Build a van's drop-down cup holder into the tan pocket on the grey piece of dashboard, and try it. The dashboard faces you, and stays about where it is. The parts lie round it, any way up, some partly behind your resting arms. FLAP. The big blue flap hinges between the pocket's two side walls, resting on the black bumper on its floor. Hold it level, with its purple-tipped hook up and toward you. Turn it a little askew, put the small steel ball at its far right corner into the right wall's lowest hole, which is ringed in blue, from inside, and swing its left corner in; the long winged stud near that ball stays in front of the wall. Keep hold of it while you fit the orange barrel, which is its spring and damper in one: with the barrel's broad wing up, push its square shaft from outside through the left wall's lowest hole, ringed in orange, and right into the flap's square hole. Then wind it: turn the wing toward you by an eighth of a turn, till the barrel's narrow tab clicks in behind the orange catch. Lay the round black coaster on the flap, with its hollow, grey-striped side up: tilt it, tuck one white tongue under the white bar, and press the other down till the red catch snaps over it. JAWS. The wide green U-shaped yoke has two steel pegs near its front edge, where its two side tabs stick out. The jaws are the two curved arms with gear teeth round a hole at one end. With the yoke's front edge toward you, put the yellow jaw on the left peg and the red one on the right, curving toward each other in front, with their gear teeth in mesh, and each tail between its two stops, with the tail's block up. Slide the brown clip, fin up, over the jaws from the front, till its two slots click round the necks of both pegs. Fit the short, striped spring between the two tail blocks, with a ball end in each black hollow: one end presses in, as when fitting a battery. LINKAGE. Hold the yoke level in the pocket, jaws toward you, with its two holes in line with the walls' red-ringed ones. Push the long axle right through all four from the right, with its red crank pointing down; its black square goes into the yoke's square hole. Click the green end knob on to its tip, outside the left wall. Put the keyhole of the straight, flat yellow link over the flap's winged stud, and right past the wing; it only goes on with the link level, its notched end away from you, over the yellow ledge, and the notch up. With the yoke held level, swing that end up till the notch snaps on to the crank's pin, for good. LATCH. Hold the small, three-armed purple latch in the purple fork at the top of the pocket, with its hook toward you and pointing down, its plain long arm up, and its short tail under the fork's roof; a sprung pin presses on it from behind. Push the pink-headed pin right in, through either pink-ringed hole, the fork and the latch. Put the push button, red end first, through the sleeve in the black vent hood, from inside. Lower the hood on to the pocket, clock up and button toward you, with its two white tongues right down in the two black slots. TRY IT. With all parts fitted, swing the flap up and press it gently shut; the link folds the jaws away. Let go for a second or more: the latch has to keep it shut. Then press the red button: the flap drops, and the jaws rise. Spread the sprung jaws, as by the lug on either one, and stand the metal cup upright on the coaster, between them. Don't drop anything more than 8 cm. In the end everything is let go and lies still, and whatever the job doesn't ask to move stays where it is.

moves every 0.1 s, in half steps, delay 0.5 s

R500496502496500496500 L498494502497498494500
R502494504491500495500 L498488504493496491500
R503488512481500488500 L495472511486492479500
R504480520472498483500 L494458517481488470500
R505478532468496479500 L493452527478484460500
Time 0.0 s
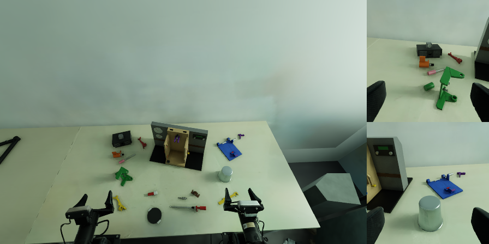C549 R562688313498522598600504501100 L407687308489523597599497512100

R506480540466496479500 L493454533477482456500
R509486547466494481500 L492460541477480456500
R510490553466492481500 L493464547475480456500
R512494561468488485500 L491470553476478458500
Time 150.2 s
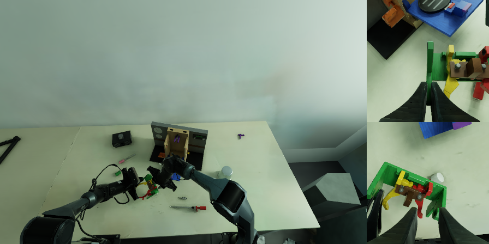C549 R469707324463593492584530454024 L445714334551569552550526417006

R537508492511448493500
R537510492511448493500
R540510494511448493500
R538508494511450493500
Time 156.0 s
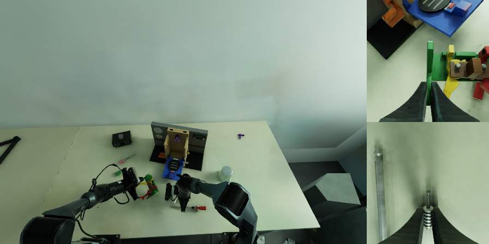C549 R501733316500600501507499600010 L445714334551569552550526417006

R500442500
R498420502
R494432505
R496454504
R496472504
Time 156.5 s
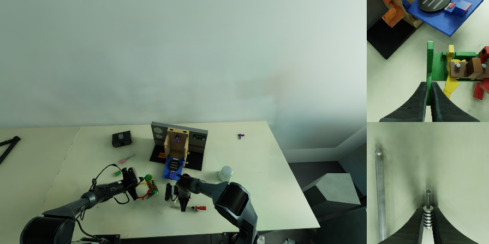C549 R501733316501600500506500600010 L445714334551569552550526417006

R496478504
R494478505
R494478505
R494482505
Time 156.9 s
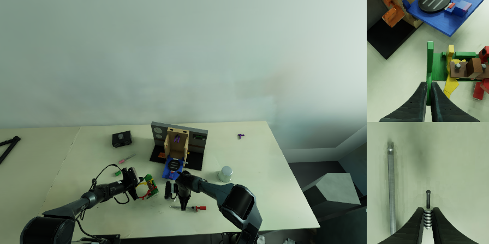C549 R502726315502600499506501600010 L445714334551569552550526417006

R496490504
R500496502
hold
hold
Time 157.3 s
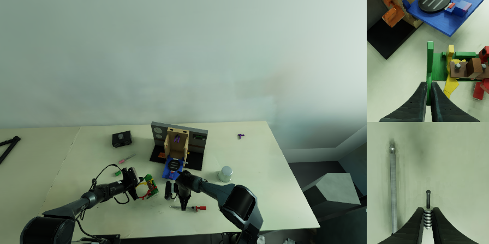C549 R501724316501600500506500600010 L445714334551569552550526417006

hold
hold
R496498498498506500491 L510500495500506500495
R492496499496512500491 L521500490500512500495
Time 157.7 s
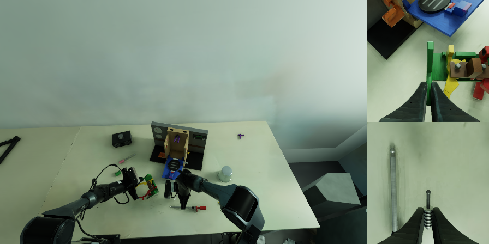C549 R501723316500600500507500600010 L445714334551569552550526417006

R482490498492526503491 L546500479500526500495
R472488499488536505491 L569500469500540500495
R468488497485544508491 L571500469500542498495
R465490496483548508491 L561502472500536498495
R465490496481548508491 L538502482500522498495
R465490496481548506491 L521502490500512498495
R465490496481548506491 L510502495500508500495
R465490496483550506491 L508502497500506500495
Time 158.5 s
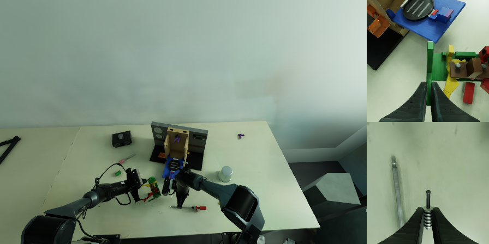C549 R497720316495600496523505597010 L453714331558569543535526410006

R465490496483550506491 L508502497
R463490496481550508491 L508502497
R463490496481548508491 L506502497
R464490498481548508491 L504502498
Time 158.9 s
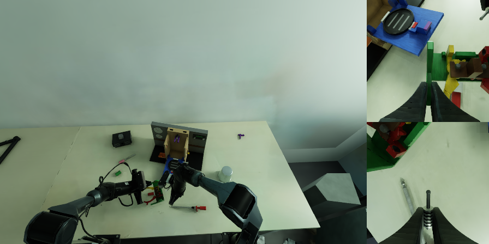C549 R492717316489599490545514588010 L457714329561569539529526408006

R464490498481548506491 L502500500
R462490498481548506491
R462490498483550508491
R464490500483546508491
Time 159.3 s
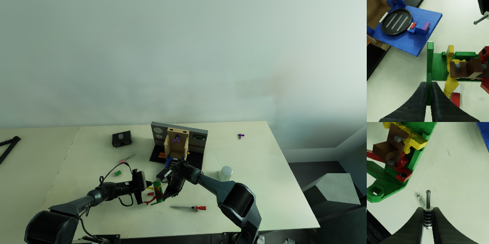C549 R485713315479597485569526568010 L458714328562569538528526407006

R472494501488534505491
R472500503492528505491
R474506505494524505491
R476508504494520505491
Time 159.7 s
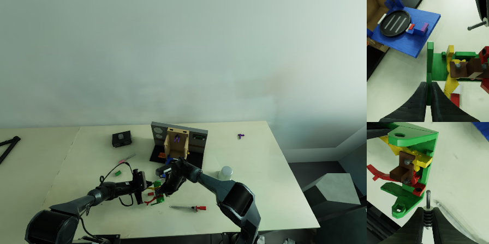C549 R480711315472594482581533548010 L458714328562569537527526407006

R482516504496512502491
R488524503
R490528505
R492528505
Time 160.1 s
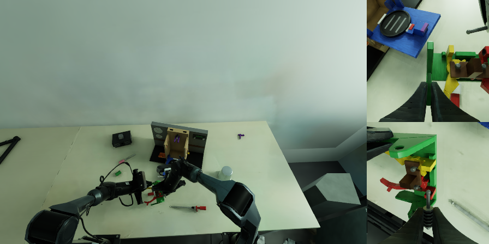C549 R476709315465592482588539526010 L458714328562569537527526407006

R494524503
R496520500
R498516500
R498514498
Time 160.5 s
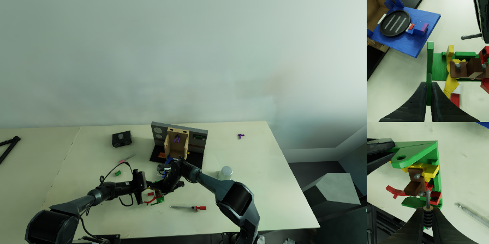C549 R475710315463591482589540521010 L458714328562569537527526407006

R500514498
R500514498
R500514498
R500510498
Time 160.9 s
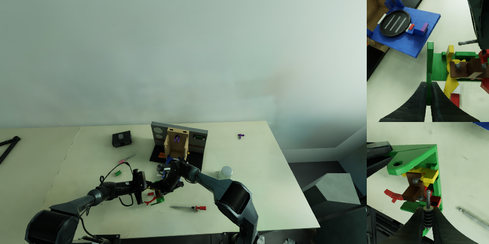C549 R474711316463591482589541521010 L458714328562569537527526407006

R500504498
hold
hold
hold
R498504502
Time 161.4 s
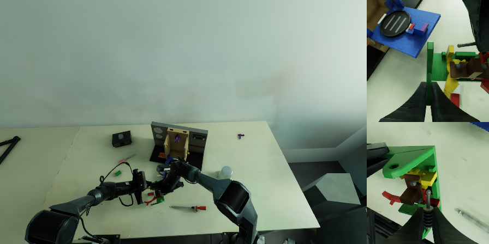C549 R474713316463591482589540521010 L458714328562569537527526407006

R496506504502498502491
R494508505
R494506505
R496504504
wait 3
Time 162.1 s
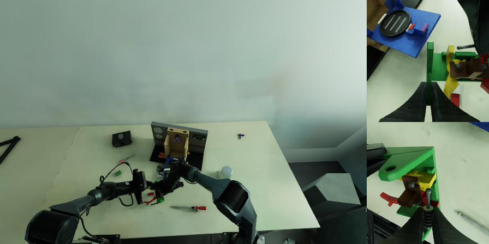C549 R474714316463591482589540522010 L458714328562569537527526407006

hold
hold
hold
hold
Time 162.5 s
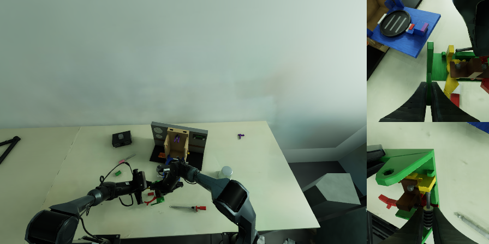C549 R474715317463591482589540522010 L458714328562569537527526407006

hold
R498498504
R498498504
R497498508
R497500510
R497500514
R500502516
R498500522502500500491
R497500526
R498500524508500503491 L504498498
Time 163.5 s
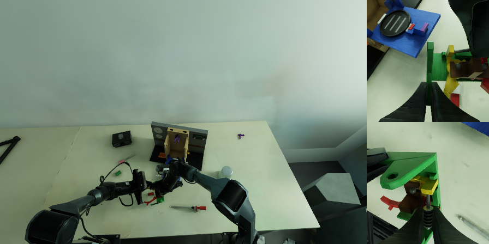C549 R472715318462591483588541522010 L458714328562569537527526407006

R500500522513500505491 L504498498
R502500518517502506491 L504498498
R502500516521502506491 L504498498
R501498512521502506491 L504498498
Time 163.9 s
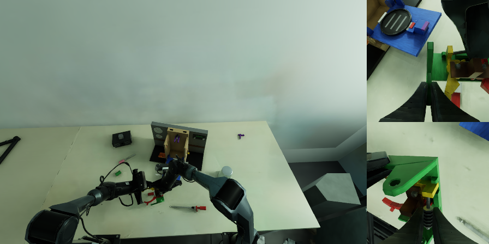C549 R472715319463591482589541522010 L457714329561569538527526407006

R501498510523502506491 L504498498
R501498510523502506491 L504498498
R501498512523502508491 L504498498
R501496512523502508491 L504498498
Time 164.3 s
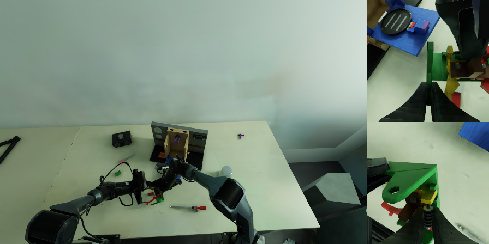C549 R472716320461591486588541525010 L457714329561569538527526407006

R501496512523500508491 L504498498
R501496510523500506491
R501496510523500506491
R501496510523502506491
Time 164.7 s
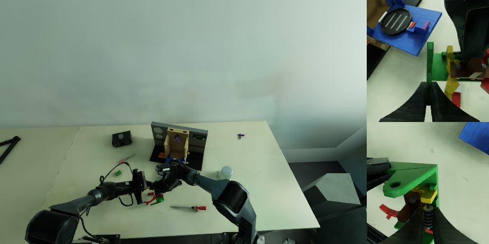C549 R472716320459591495587541528010 L457714329561569538527526407006

R499494512521502508491
R499492512517502506491
R499492512513502505491
R499492510508502503491
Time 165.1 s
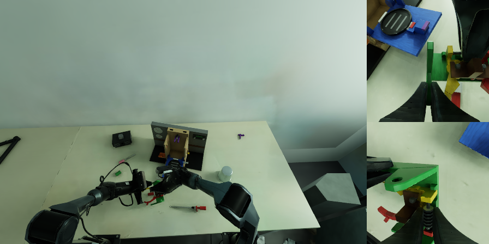C549 R472717320457590502586541532010 L457714329561569538527526407006

R499492510506502503491
R501494506506502503491
R502494502506502503491
R504496498
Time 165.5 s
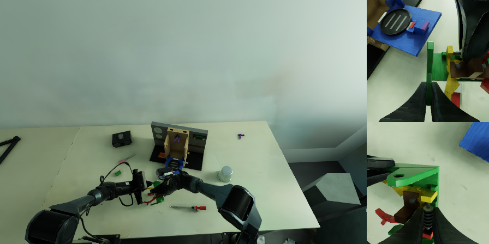C549 R472717320455589509585540535010 L457714329561569538527526407006

R503498494
R503498494
R504500496
L496502502
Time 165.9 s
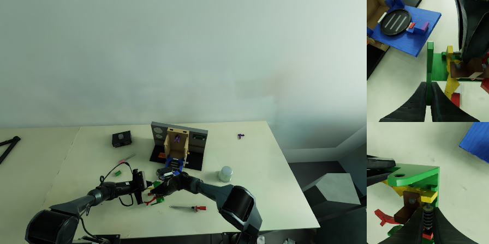C549 R472717320455589510585540535010 L458714328562569537527526407006

L496502502
hold
hold
hold
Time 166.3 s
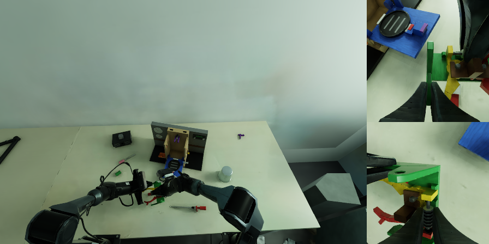C549 R472717319454588512585540536010 L458714328562569537527526407006

L496502502
L496502502
L496502502
L496502502
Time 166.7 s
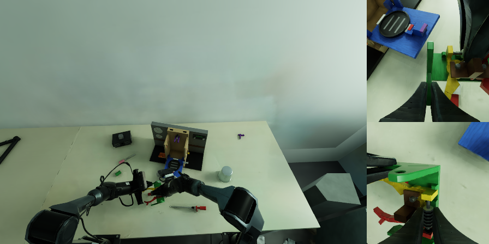C549 R472717319454588512585540535010 L458714328562569537526526407006

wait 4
R500500500500500500514
R500500500500500500507
hold
L496502500
L496502502
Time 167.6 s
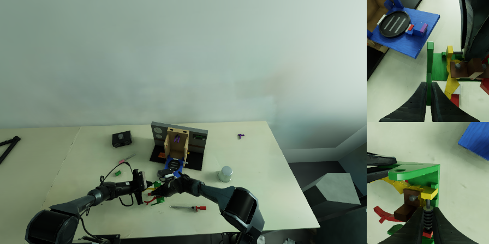C549 R472717319453588512585540535010 L458714328562569537527526407006

L496504502
L496502502
L496502502
L496502502
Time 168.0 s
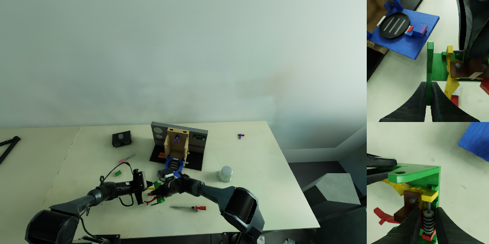C549 R472717319453587513585540536017 L458714328563568537526526407006

R510484497
R520464496
R533440491500498498514
R545428489502496496514
R559454486507484489507
R565484483514472484500
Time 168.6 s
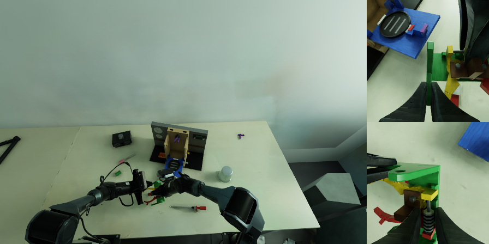C549 R472716319453587513584540535017 L458714328562569537527526407006

R568510481520464480500
R570520479522460480500
R570520479522458480500
R568520481524456481500
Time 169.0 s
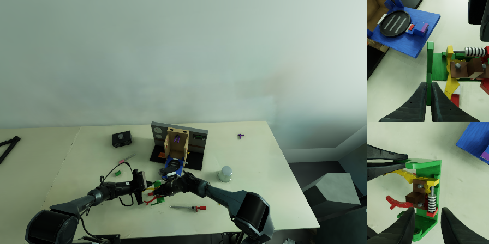C549 R477707317453587513584539538030 L458714328562569537527526407006

R567518483524456481500
R565518483526458481500
R563516485526458481500
R563516485526458483500
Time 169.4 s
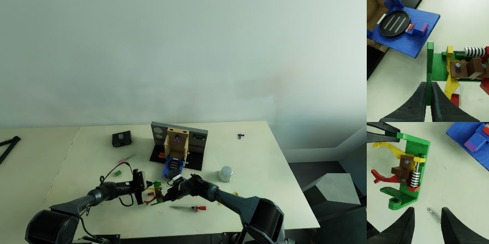C549 R487707313459590513578527557030 L458714328562569537527526407006

R561516484524456483500
R561516484524456483500
R561516484526458483500
R563518485526458483500
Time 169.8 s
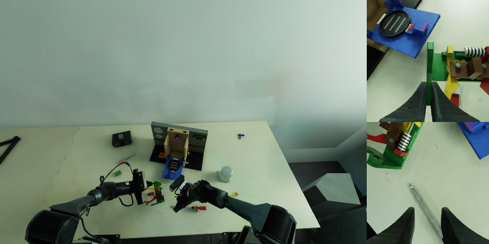C549 R499711309465593515563511577030 L458714328562569537527526407006

R539512492519472488500
R533510493515472488500
R531508493515474490500
R533508491515474490500
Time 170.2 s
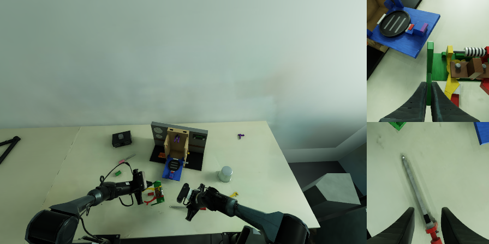C549 R509713305470594519543495590030 L458714328562569537527526407006

R523506494511482493500
R519504494510484495500
R516504494510484495500
R516506494510484495500
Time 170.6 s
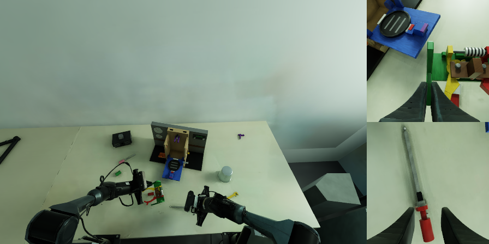C549 R517716303474594524526483595030 L458714328562569537527526407006

R516506496508486495500
R514504497508486495500
R514504497508486495500
R512504497506490495500
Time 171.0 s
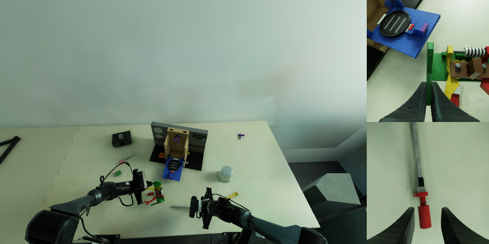C549 R522717302475593527516477596030 L458714328562569537527526407006

R510502497506492497500
R504500500504494500500
hold
hold
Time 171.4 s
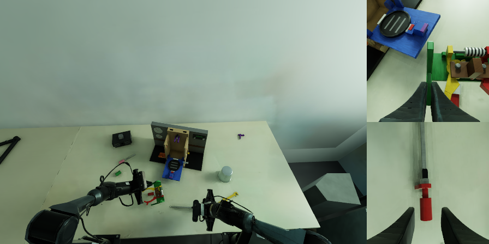C549 R525718301476593528508473596030 L458714328562569537527526407006

hold
hold
R496516502504498500500 L501494512504496500495
R495532507508498497500 L503488526508490499495
